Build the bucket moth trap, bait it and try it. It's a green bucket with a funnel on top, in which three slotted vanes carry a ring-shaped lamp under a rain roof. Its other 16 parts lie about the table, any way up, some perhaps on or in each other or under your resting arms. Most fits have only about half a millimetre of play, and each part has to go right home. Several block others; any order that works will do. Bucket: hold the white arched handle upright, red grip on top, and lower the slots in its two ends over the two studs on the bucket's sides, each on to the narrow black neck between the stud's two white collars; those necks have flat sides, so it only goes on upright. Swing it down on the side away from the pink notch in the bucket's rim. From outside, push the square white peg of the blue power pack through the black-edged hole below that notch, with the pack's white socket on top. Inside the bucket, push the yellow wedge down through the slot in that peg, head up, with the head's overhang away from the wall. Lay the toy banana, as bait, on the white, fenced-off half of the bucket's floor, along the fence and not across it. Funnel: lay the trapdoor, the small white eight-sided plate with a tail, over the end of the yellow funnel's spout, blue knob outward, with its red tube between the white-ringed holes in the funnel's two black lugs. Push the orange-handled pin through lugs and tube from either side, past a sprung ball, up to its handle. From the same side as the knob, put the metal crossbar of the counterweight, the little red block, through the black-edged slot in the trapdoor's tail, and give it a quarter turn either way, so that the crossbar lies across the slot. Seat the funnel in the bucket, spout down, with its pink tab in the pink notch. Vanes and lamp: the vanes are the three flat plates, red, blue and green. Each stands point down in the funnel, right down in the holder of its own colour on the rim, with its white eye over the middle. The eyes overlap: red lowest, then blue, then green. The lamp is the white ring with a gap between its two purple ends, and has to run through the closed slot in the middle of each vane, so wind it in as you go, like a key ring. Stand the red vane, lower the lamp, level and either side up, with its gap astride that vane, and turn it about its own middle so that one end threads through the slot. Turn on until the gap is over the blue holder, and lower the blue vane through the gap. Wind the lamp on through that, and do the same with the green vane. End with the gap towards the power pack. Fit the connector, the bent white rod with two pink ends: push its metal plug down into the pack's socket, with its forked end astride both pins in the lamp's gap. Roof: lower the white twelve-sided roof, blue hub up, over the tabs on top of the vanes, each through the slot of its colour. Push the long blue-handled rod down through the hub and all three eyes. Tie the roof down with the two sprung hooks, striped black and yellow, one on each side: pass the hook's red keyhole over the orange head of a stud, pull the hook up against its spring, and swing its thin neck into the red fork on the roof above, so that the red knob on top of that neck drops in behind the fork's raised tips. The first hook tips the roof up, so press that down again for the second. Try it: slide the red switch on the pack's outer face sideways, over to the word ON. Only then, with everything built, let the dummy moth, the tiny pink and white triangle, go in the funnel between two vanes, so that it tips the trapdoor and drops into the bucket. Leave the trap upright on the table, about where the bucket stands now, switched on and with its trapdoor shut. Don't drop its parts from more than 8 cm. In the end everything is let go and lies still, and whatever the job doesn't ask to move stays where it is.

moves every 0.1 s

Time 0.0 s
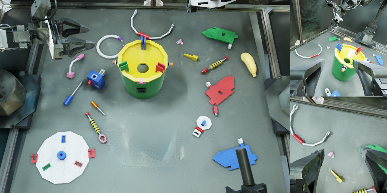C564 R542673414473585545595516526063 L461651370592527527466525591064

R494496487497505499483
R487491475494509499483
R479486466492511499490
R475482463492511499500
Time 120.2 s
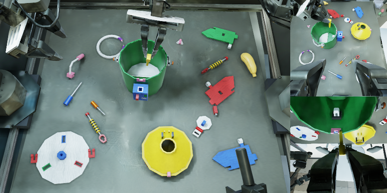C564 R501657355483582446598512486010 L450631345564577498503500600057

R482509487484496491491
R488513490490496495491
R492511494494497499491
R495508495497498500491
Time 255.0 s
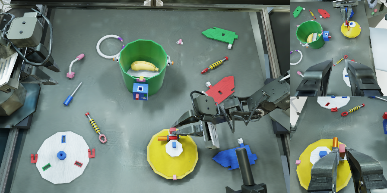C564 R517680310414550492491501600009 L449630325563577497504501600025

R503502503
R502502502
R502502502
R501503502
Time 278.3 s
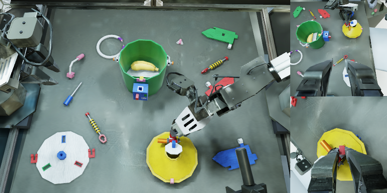C564 R517685309448585494567545559009 L449630325563577497504501600025

R501501500501499500492
R501501500500500499492
R501501500500500499492
hold
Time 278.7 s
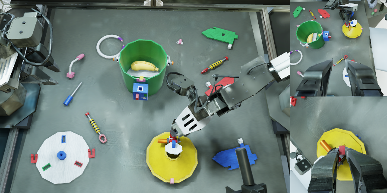C564 R518685310448585494567545559009 L449630325563577497504501600025

hold
hold
hold
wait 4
R500500500502504498492
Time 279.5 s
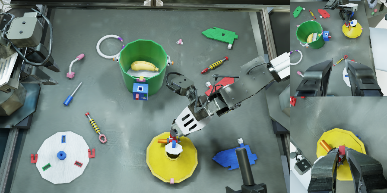C564 R517685310449586495568544559009 L449630325563577497504501600025

R500500500503508495492
R501499499504510494492
R502499498505510493492
R502499498505510493492
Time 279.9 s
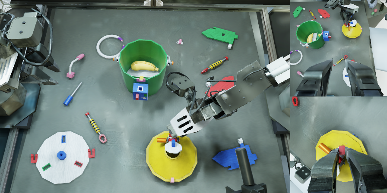C564 R517685310455589505578536551009 L449630325563577497504501600025

R502499497505510493492
R501499497503511492492
R501499498502512492492
R502499497501513492492
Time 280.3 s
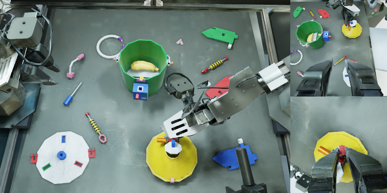C564 R517685310465593514588527540009 L449630325563577497504501600025

R502499497501514492492
R502499498501514492492
R502499497501513492492
R502500498501514491492
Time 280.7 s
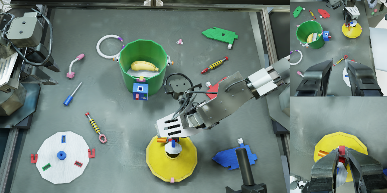C564 R517684310478596519595517525009 L449630325563577497504501600025

R502499498500515491492
R502500498500516491492
R502500500500516491492
R502500499500516491492
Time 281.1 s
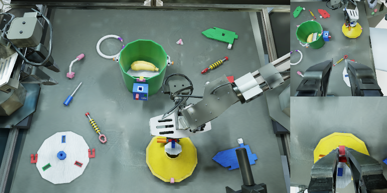C564 R518684310492597522600506507009 L449630325563577497504501600025

R502499499500517491492
R501499500500511494492
R502500500500505497492
hold
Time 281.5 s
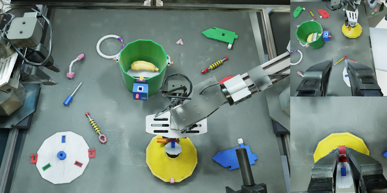C564 R518684310501597522600500497009 L449630325563577497504501600025

R502499500
hold
hold
hold
hold
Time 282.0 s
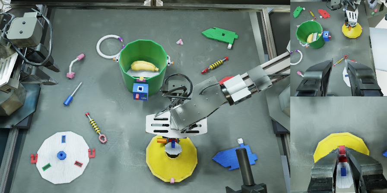C564 R518684310501597522600500496009 L449630325563577497504501600025

hold
hold
R500499499500500500516
R500499499500500501516
R500499500500500501512
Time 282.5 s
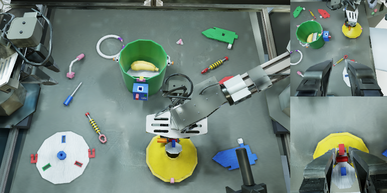C564 R518684310501597522600500495023 L449630325563577497504501600025

hold
hold
hold
hold
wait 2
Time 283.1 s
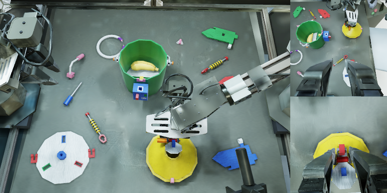C564 R518685310501597522600500495024 L449630325563577497504501600025

hold
hold
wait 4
R500487498 L511507495503507502538
R500474495500499500500 L522514490505514505538
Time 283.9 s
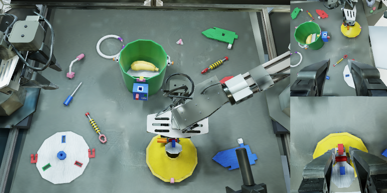C564 R519683310501597523600500495024 L451632323562578495510498599048

R503464495501492501500 L531518489507517507524
R508461497503486503500 L534517489506517506505
R511464500504482505500 L534515487505518506500
R515469504505480505500 L534514486505518506500
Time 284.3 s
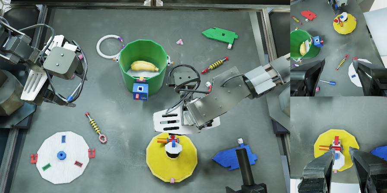C564 R521671309495597525600503508024 L460639319553584491532491594062

R517476506505479504500 L535514486505518506500
R516478508505479505500 L535514487505518506500
R517480508505478505500 L535513487505518506500
R517481508506478505500 L535513487505518506500
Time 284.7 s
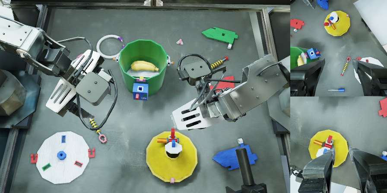C564 R528661312481594528593508537024 L474647313541590486558486580062

R516482507506479505500 L534513487505518507500
R516482506506478505500 L534512488505518506500
R516483508506478504500 L534513489505518506500
R516483507506479504500 L534512489505518506500
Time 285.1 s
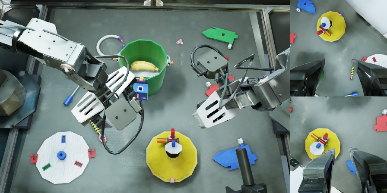C564 R534654314469591527581511557024 L484654309530594486575486564062

R515483507506479504500 L534511488505518506500
R515484506506478504500 L534511488505518506500
R515485506506479504500 L533511488505518506500
R515484506506479504500 L534509489505519506500
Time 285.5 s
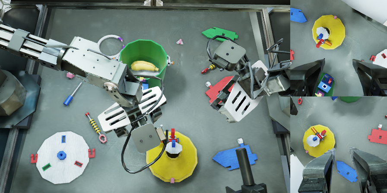C564 R541646317455587523560511579024 L497662304516598489591489540062

R515484506506479505500 L533508488506519506500
R515485506507479505500 L533508488506519505500
R515485505507479504500 L532509486506519505500
R514486504506479503500 L531509485505519505500
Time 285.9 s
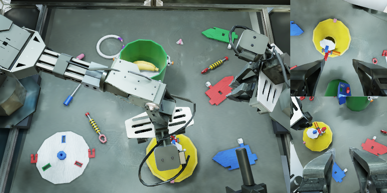C564 R548638319444582515537508593024 L508670300505600495599496516062

R508492502504486502500 L519502489503513503500
R506495502504488501500 L515499491502510501500
R506495501504488501500 L514499492501509501500
R506494502504489501500 L514501492501508501500
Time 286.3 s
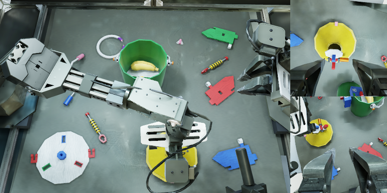C564 R552634320439579509523506597024 L514675298500600499600500504062

R503497501503492500500 L510496493500506500500
R502499501503493499500 L506494495499504498500
R501500501503493499500 L503494496499502498500
R501501501503494499500 L502495496
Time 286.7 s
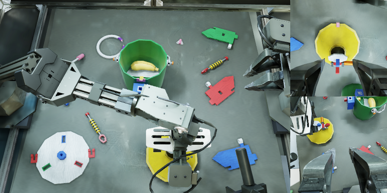C564 R555631321436577504511504599024 L516680297498600501600502499062

R500501501503495500500 L501495497
R500500501503495500500 L501493497498501498500
R499500500503495499500 L500495497
R499501500502495499500 L499497497
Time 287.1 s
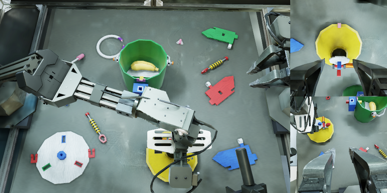C564 R556629322435576502504502600024 L517682296499600501600501499062

R497502500502497499500 L498494498
R496504499 L498491498
R495506498502500497500 L498489498
R495506498 L498488498
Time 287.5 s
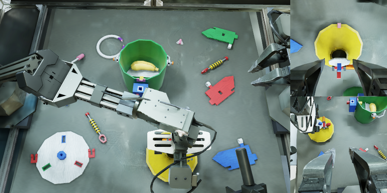C564 R557629322434575501503501600024 L517683296498600501600502499062

R495506498502500497500 L499487497
R494505499 L499487497
R495503498 L498487498
R497502499 L499487499
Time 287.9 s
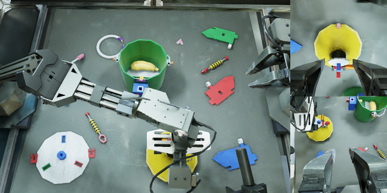C564 R556630322436577502503499600024 L517683296498600500600502498062

R498498499 L499490498
R499498499 L500494499
R499498499 L501496500
L501497500
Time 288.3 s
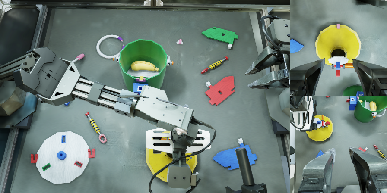C564 R556630321436577502503500600024 L517681296499600500600501498062

L501498500
hold
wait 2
L501505500
L500511500
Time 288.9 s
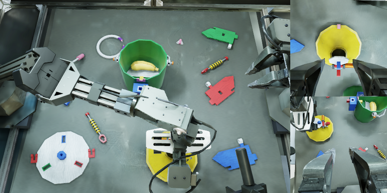C564 R556630321436577502503500600024 L517681296500600499600500498062

L500514500
L499514500
L498513500
L498513501
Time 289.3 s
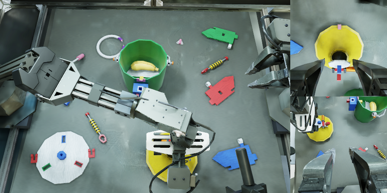C564 R556630321436577502503500600024 L517685296500600499600500498062

L498513501
L498510500
L498508500
L498508500
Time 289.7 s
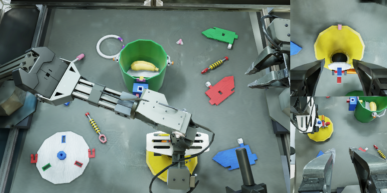C564 R556630321436577502503500600024 L517686296500600499600500498062

L497508500
L498507501
L497505500
L498504501
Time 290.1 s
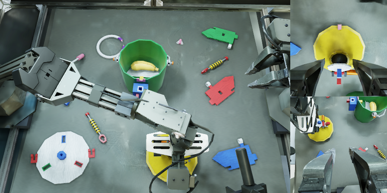C564 R556630321436577502503500600024 L517687296500600499600500498062

L498505501
L498505500
L499503501
L499503500
L499502501
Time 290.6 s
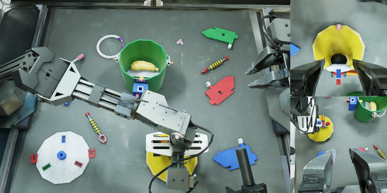C564 R556630321436577502503500600024 L517688296500600499600500498062

hold
hold
hold
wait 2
L500501500500501500460
